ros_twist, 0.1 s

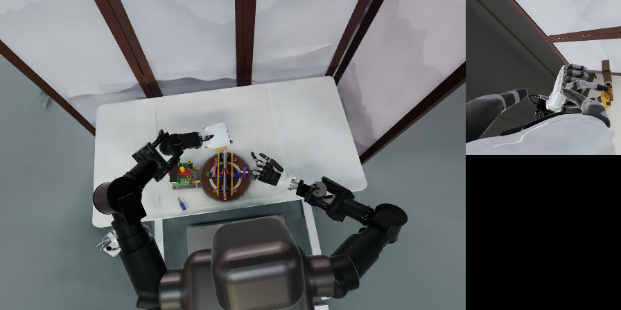R 407 -86 277, 58 44 68, 42 56 -72, 39, tips -32 126 186, -37 180 193, -34 130 137, -57 133 135, -75 133 133. L 465 46 256, 4 3 -100, 6 -100 -3, 28, tips 48 127 182, 54 171 190, 48 129 136, 70 130 131, 89 132 128. Camera 40 19 1244, 36 -2 -93, -8 -100 -2

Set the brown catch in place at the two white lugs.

right_twist: {linear: {x: 0.000, y: 0.006, z: 0.004}, angular: {x: -0.14, y: -0.17, z: 0.00}}
right_gripper: {position: 0.037}
right_thumb: {thumb_x: 0.000, thumb_y: 0.000, thumb_z: 0.000}
right_index: {index_x: 0.000, index_y: 0.000, index_z: 0.000}
right_middle: {middle_x: 0.000, middle_y: 0.000, middle_z: 0.000}
right_ring: {ring_x: 0.000, ring_y: 0.000, ring_z: 0.000}
right_little: {little_x: 0.000, little_y: 0.000, little_z: 0.000}
left_twist: {linear: {x: -0.032, y: -0.026, z: 0.015}, angular: {x: 0.08, y: -0.06, z: -0.15}}
left_gripper: {position: 0.000}
left_thumb: {thumb_x: 0.000, thumb_y: 0.000, thumb_z: 0.000}
left_index: {index_x: 0.000, index_y: 0.000, index_z: 0.000}
left_middle: {middle_x: 0.000, middle_y: 0.000, middle_z: 0.000}
left_ring: {ring_x: 0.000, ring_y: 0.000, ring_z: 0.000}
left_little: {little_x: 0.000, little_y: 0.000, little_z: 0.000}
